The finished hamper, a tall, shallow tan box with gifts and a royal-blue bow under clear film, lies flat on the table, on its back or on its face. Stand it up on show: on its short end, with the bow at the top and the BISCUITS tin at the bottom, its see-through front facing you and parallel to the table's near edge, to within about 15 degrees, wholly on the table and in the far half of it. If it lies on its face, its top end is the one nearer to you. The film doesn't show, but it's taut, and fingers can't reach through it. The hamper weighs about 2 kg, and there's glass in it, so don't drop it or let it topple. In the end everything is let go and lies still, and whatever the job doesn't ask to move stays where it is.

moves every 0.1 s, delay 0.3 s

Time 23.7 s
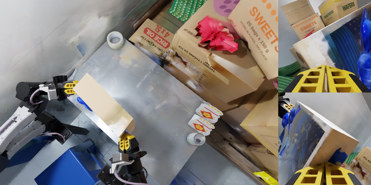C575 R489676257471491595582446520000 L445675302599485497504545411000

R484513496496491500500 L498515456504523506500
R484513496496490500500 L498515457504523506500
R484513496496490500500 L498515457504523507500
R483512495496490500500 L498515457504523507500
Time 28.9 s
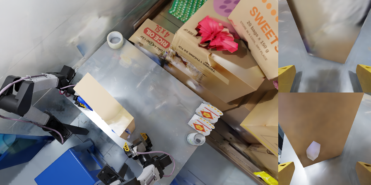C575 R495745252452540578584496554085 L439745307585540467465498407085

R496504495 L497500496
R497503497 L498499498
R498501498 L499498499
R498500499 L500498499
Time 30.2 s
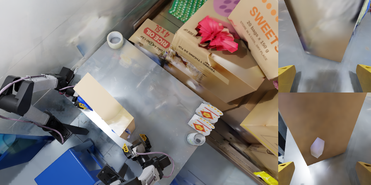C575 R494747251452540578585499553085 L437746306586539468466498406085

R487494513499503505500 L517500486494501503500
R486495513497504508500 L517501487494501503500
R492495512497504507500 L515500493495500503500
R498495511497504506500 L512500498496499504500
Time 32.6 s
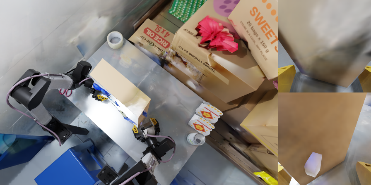C575 R508748275461533586591499542085 L462745318589533469467498405086

R528493528502503498500 L522502532504493502500
R528493529503504497500 L522502533503493502500
R528493529503504497500 L523502533503493502500
R528494529502504498500 L523502533504493502500
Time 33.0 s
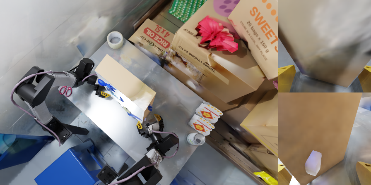C575 R513748280462531587591500541085 L466745323590531470469498405086

R528494529502505499500 L523502533504493502500
R528494529503505498500 L523502534504493501500
R527494528503506499500 L524501535504493501500
R527494528502506499500 L524501535503493501500
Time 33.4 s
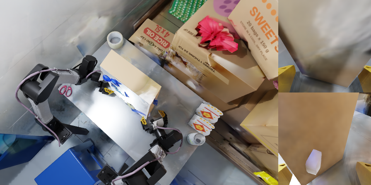C575 R519748286463528588592499539085 L471745328591530471471498404086

R527494528502507500500 L525501535504494501500
R528494529502507499500 L525502535504494501500
R523495523501507499500 L520502528504494502500
R522495522501507499500 L518503526504494502500
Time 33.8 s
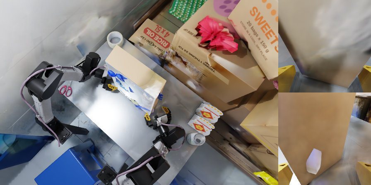C575 R524748292464525590593498537085 L476745333592528472472497404086

R521495522501507499500 L518503525504494502500
R523495523501507498500 L519503526504494502500
R520495520501506497500 L516503523504494502500
R519495519501506497500 L515503521503494502500
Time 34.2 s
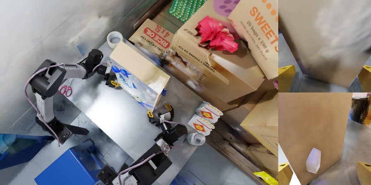C575 R528748295466523591594499535085 L479745338592527473472498404086

R519495518501506497500 L515503521503495502500
R519495519502506497500 L516503523504495502500
R520495519502506496500 L517503523504495502500
R519495519501506497500 L516504522504494502500
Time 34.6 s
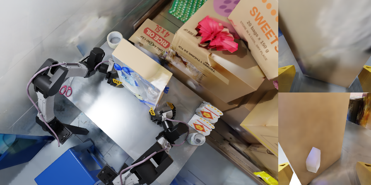C575 R530748298467522592594500533085 L481745341593527473473498404086

R518495517501506497500 L514504519504494503500
R516495516501506497500 L512504517503494503500
R514495514501506497500 L511504516504494503500
R513495514501506496500 L511504515504495503500
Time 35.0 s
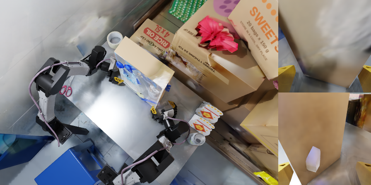C575 R532748300468521593595500532085 L483745343593526473472498404086

R513495513501505496500 L511504515504495503500
R513495513501505496500 L511503515504495502500
R511496511501505497500 L508504513504495502500
R508497508500504498500 L507504511503495502500
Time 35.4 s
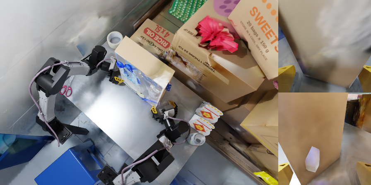C575 R533748301469521593595500532085 L484745344593526473473498404086

R504499504 L505504509502496502500
R501500502 L503504507502496502500
L502504505502497502500
L500503504
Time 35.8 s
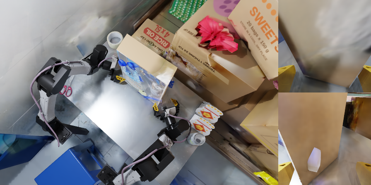C575 R536747303474521594596497527085 L486745346593527475474499403086

R498501499 L500503503
R498501499 L500503503
R498501499 L500503503
R498501499 L500503503
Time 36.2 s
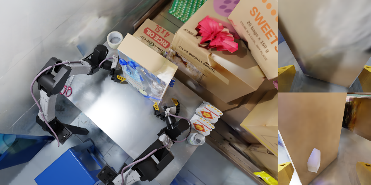C575 R537747304475521594596497526085 L486745346593528477476500403086

R498500499 L500502503
R498500499 L500502503
L500502503
L500502503
L500502503
L500502503
L500502503
L500502503
R496501494 L495503499
R493501488 L490503496
R495498480500502500500 L481500497500496501500
R499492473500504500500 L473496499500494501500
R501479473502510499500 L470485496499489500500
R504468473503516497500 L469470494499486497500
R497465472502519500509 L469462484496483496509
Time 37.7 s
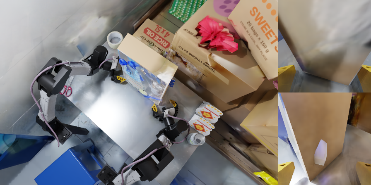C575 R534750301474523594597500526085 L485748346593530480479500402086

R492467470501522503509 L468464477493482497509
R485466466501521504505 L465467468491483498505
R480465464501520504500 L465468462492485499500
R479468467501515503500 L468471461494490498500
